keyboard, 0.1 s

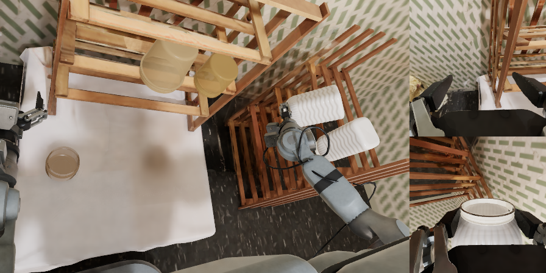R 751 743 541, 49 47 73, -61 -42 68, 85. L -117 723 383, -10 29 95, 100 1 10, 100. Camera 1028, 43 81 40, 88 -47 0

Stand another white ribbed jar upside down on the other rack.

R> d27 r7 w6 k1 e4 l6 x41
